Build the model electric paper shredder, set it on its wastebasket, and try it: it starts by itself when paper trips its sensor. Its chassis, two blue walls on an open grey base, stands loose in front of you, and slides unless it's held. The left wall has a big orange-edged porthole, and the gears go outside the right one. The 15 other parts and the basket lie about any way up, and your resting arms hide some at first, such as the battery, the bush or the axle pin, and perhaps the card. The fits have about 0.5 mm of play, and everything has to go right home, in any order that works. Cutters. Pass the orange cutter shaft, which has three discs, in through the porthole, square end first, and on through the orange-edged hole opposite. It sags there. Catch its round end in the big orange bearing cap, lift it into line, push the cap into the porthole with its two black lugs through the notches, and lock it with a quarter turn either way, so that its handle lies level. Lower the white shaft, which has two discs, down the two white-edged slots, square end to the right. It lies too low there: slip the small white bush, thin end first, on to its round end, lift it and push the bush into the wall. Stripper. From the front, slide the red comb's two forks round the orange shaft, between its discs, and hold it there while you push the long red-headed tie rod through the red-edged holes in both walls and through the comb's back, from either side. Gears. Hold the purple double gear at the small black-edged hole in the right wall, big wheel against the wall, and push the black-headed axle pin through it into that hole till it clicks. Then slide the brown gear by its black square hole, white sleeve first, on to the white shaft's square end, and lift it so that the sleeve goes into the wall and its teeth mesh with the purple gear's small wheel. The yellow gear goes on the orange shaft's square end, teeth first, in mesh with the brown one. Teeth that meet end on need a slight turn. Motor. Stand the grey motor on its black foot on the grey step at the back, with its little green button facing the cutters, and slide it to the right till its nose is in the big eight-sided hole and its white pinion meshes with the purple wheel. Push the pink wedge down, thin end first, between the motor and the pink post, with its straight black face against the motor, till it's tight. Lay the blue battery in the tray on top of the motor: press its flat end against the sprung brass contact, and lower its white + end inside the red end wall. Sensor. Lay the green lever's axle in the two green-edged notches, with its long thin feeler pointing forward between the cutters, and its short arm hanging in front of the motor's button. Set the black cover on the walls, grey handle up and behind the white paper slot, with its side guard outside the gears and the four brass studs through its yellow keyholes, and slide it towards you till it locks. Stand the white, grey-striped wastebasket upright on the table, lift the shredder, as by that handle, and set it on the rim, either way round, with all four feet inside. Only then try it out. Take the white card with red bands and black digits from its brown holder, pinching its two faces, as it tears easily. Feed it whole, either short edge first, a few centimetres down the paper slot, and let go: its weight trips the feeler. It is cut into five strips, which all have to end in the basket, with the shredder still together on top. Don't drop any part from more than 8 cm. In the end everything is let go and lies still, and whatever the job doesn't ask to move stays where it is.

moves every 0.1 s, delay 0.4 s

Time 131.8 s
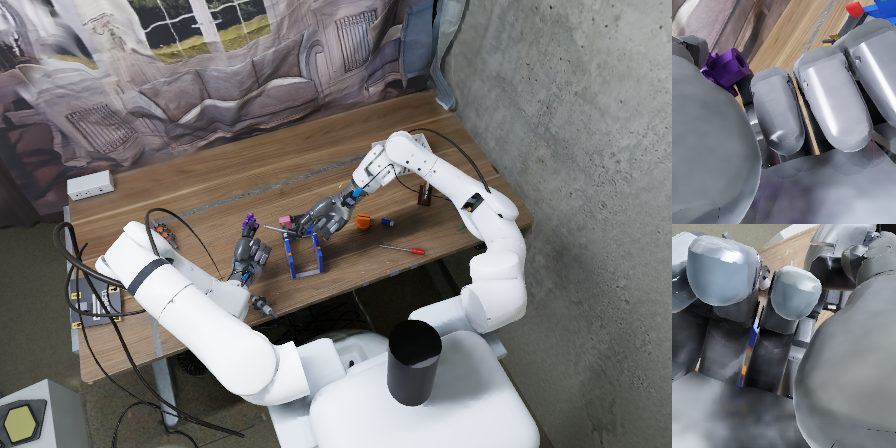C557 R473751406428504431497400497014e591716397 L442760421537462585513593535025e411669344

R498517500496506496490
R498514500496505497490e502495502
R499510499497503498490e503492503
R498506501
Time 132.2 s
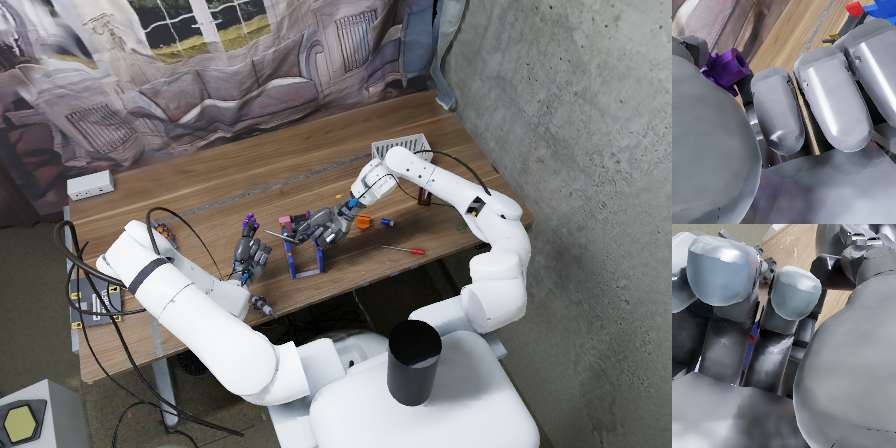C557 R472759407420502440492401507014e594716397 L442761421537463585513593535025e412669344

R496501501
R494499502
R493499503
R494500503
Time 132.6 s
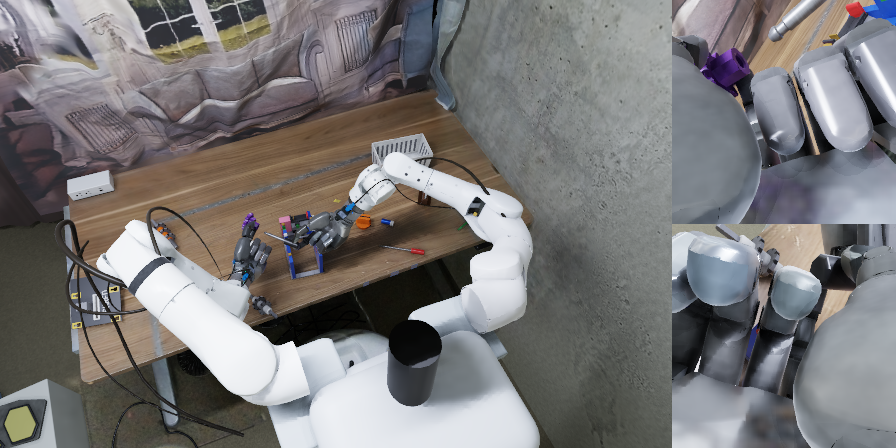C557 R471763407418502444490401511014e593715397 L442761421536463585513593535025e412669345

R497500502e497493505
Re500493504
hold
hold
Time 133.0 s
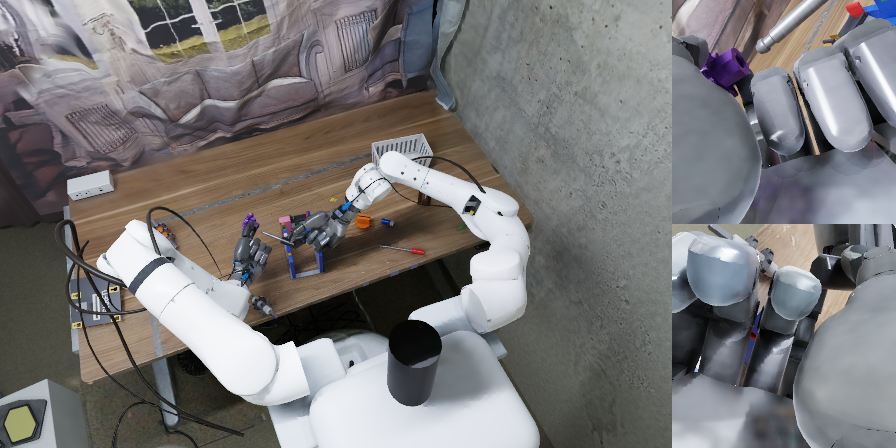C557 R468763408417502444490401511014e592715398 L442761421536463585513593535025e412669345

hold
hold
R501502499501500502490 L500500500507501497490
R500504499502500504490 L500500499513502494490
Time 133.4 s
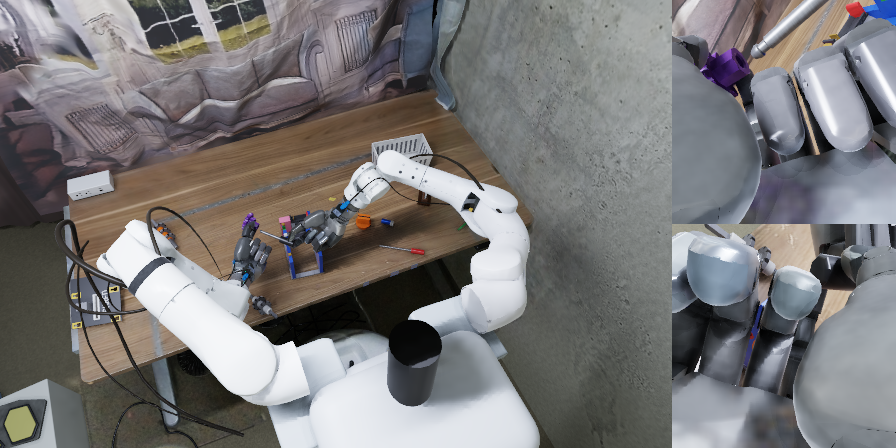C557 R468763408418502443490401511014e591714399 L442761421536463585513593535025e411670344

R500505499502500504490 L498505497515502493490
R499504499502500505490 L497508496515502492490
R499503500502500505490 L497507497515502492490
R500504500501500505490 L497508497515502492490
R500504500502500505490 L498507498515502492490
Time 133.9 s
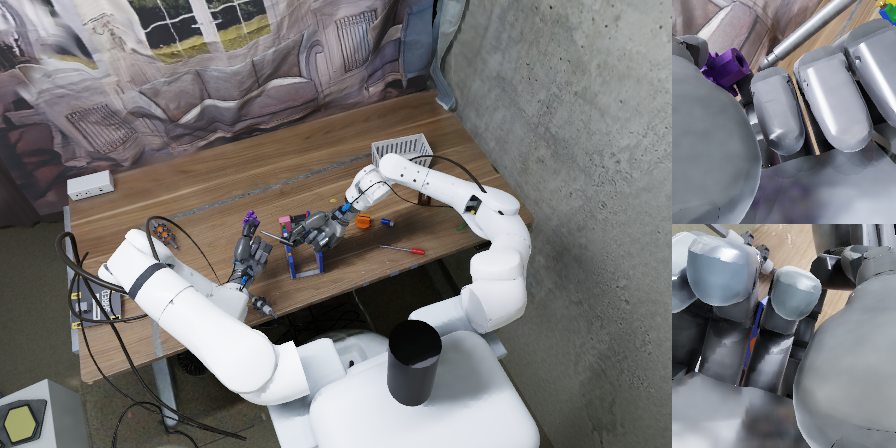C557 R468764408418500443494401508014e593715397 L443759421537447577520585549025e410678343

R500504500502501505490 L498507498515502492490
R499502498501501503490 L499507498509501496490
L499507498
L501503499
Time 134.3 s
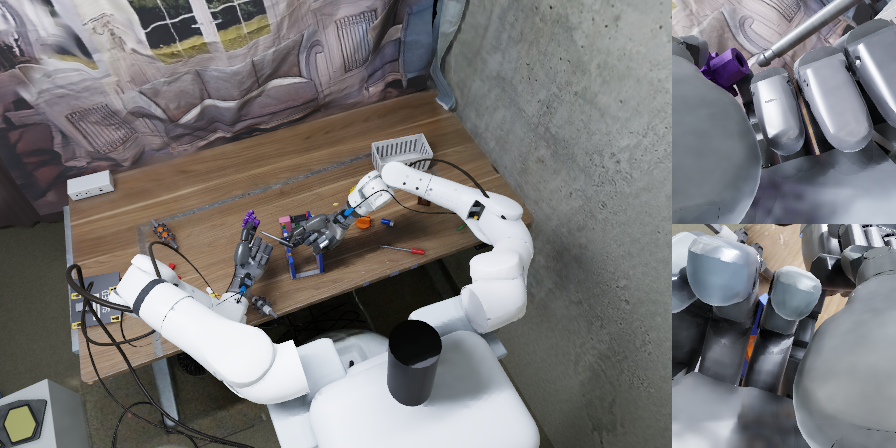C557 R468765409418497443501400505014e595717395 L442759421533428560531569566025e409693340

hold
hold
hold
hold
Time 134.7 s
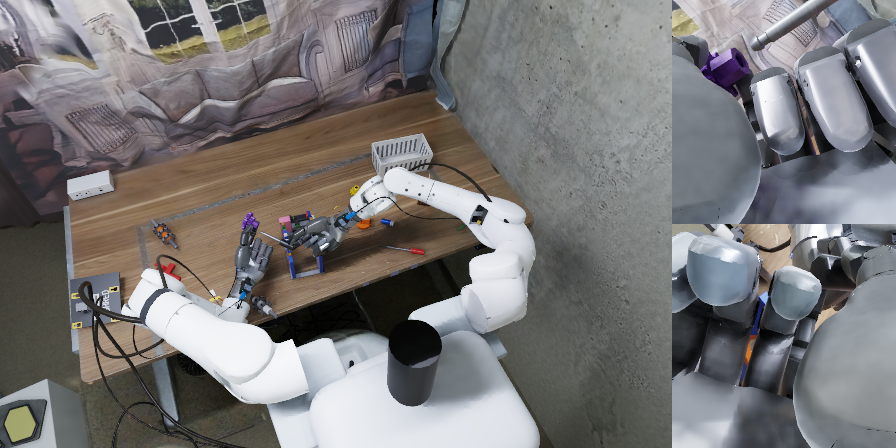C557 R467766408418495443503400504014e597719394 L442761420531422555533563570025e410701338

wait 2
R499501500500502500490
R497501500500504501490
R495501501
R494500502
R494499502
R494499502
R494499502
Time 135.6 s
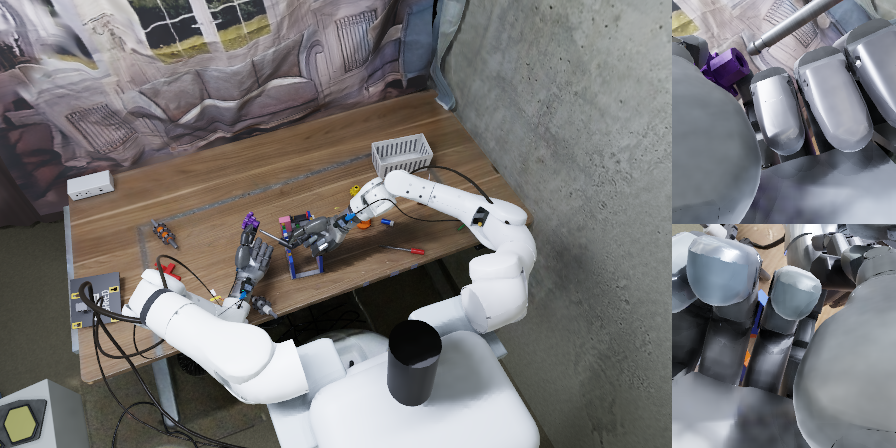C557 R466766408416494446504400504014e597720393 L442760421531422554534562571025e410702338

R495499502
R494499503
R492498503
R500500500 L502500499
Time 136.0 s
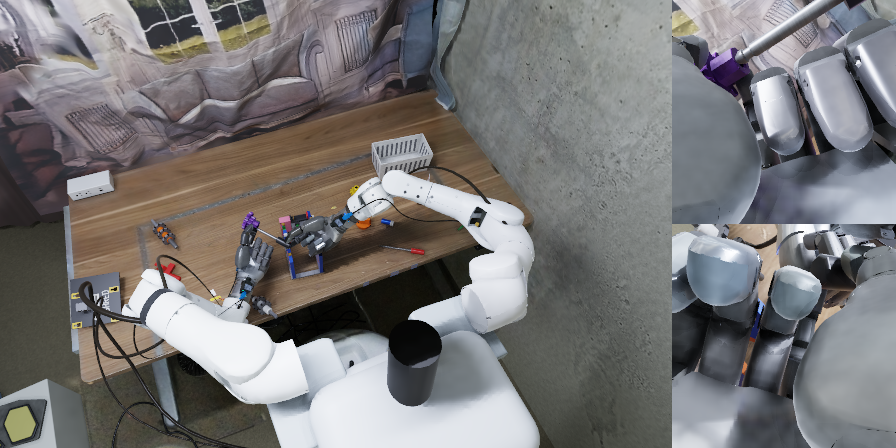C557 R464766409416494447505400504014e595720394 L442760421531422554534562571025e410702338

R500500500 L504499499
L504499499
R497499501
R499498501
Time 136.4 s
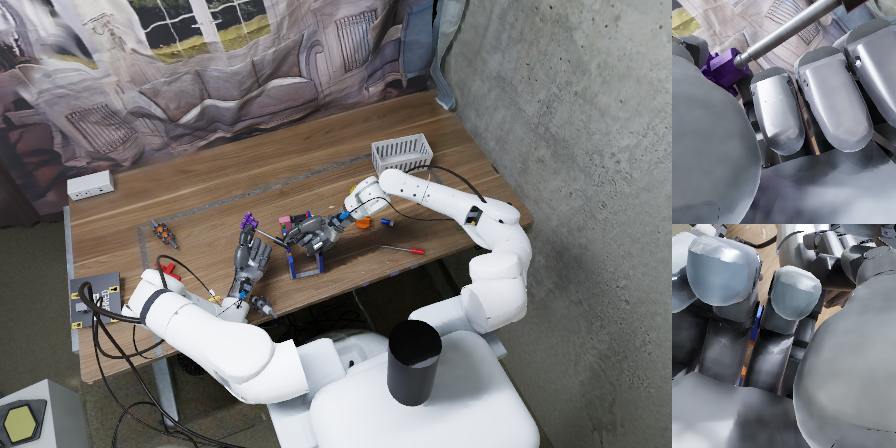C557 R463766409416494446504400504014e594720394 L441760421531422555533563571025e410702338

R501497501
R501497501
R499497502 L498501500
R496497503 L498501500
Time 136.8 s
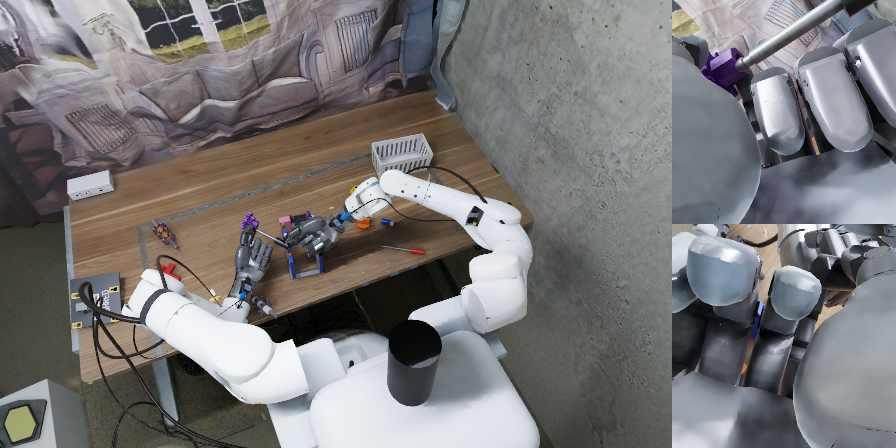C557 R464767409416494446504400504014e595720394 L442760420531422554534562571025e410702338

R493497504
R494498505
R495499505
R494499505
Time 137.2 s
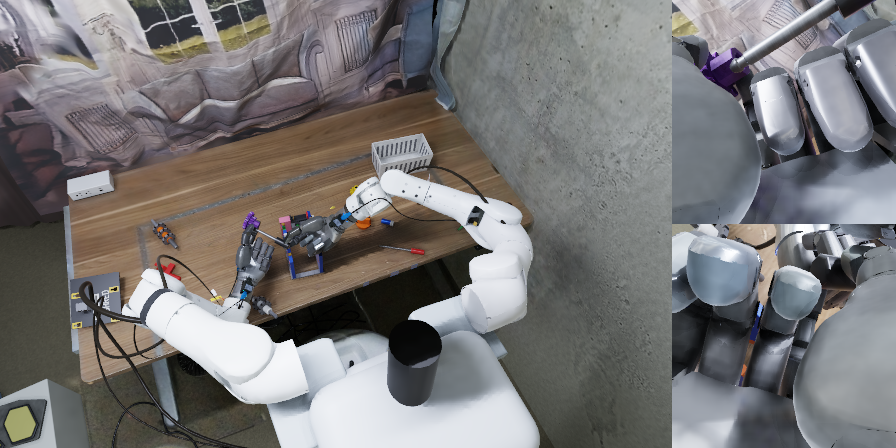C557 R464766409416494446504400504014e594720394 L442760420531422554534562571025e410702338

R495499504
R495499504
R494499505
R494499505
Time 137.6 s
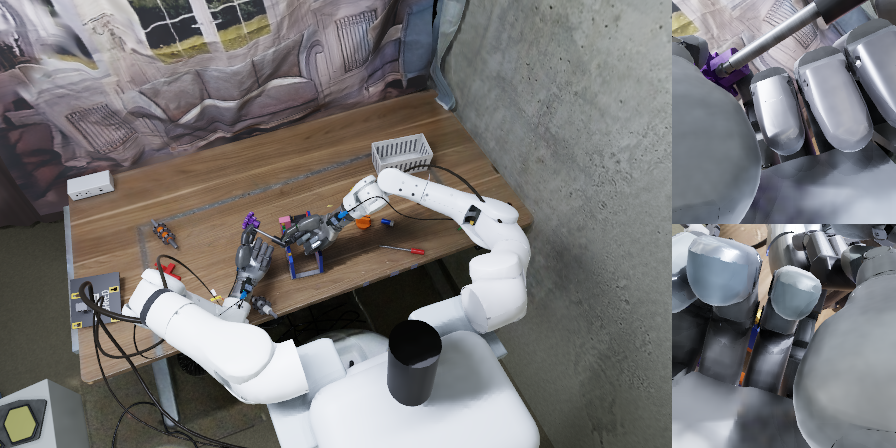C557 R461765410416494446505400505014e592720395 L442760421531422554534562571025e410702338

R494499506 L502500500
R493498506 L504499499
R493497506 L505499499
R492496507 L506499499
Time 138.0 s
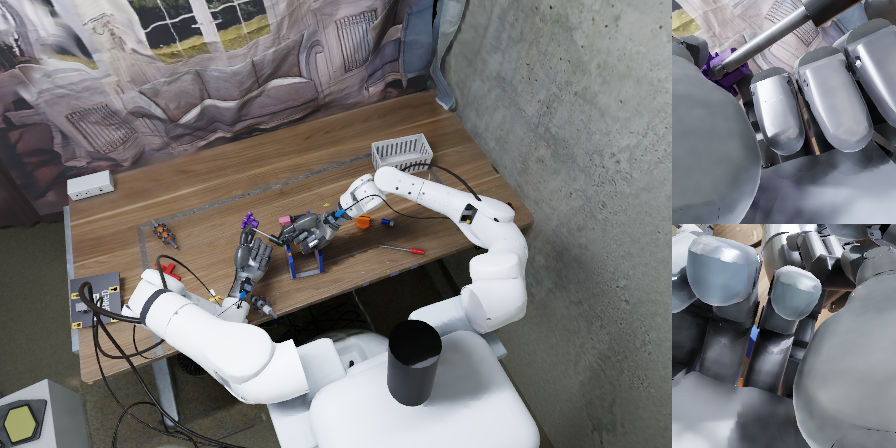C557 R460765411416494446504400505014e590720396 L441760421531422555533563571025e410702338

R500500500500500500490 L507499499
R500500500 L508498499
L508498499
R498499501 L506499499
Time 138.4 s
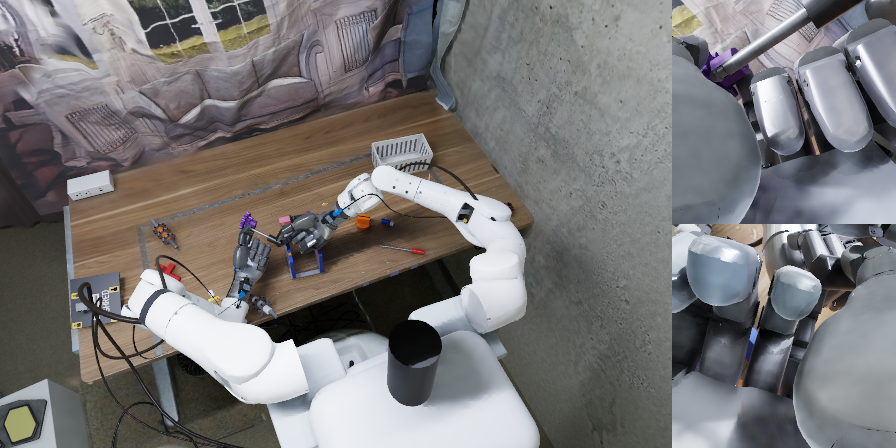C557 R458766411416494446503400505014e589720396 L440761421530422555532563571025e410702338

R498499501 L506499499
R500497501 L506499499
R502495501 L506499499
R501494501 L506499499
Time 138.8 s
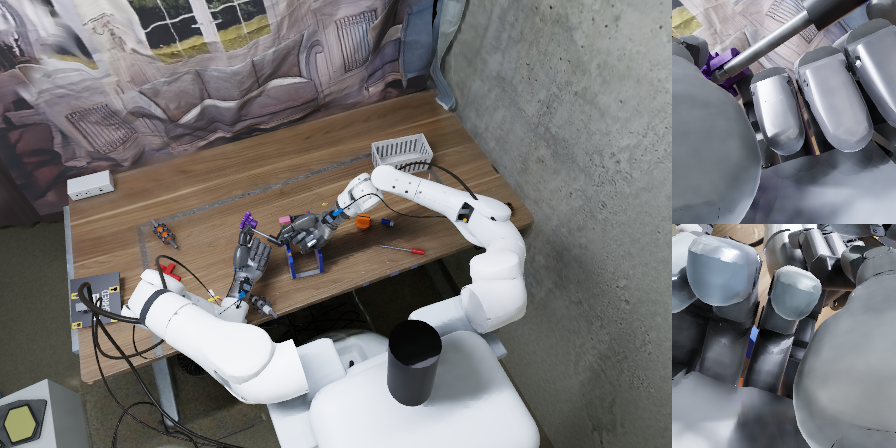C557 R459766411416495446503400505014e589720396 L440761421531422555532563571025e410702338

R499495501 L504500499
R497496502 L503500499
R500500500 L503500500
R500500500500500500490 L502500500
L502499500
R499498501
